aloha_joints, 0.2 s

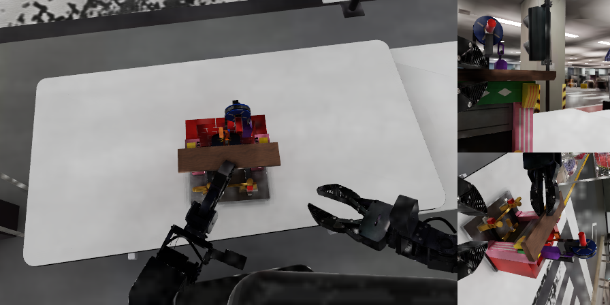R joints 8 -90 59 -130 -38 -21 -18, 260 -169 211, 62 63 -46, 72 -70 0, 33. L joints 10 35 -43 -106 -72 10 20, 375 14 201, 80 -60 0, 0 0 -100, 16. Camera 141 58 925, 35 -7 -93, -19 -98 0
[0.174, 0.605, -0.749, -1.854, -1.261, 0.170, 0.341, 0.16, 0.135, -1.562, 1.033, -2.271, -0.662, -0.361, -0.308, 0.34]

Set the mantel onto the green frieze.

[0.160, 0.601, -0.748, -1.846, -1.256, 0.164, 0.337, 0.00, 0.135, -1.562, 1.033, -2.271, -0.662, -0.361, -0.308, 0.34]
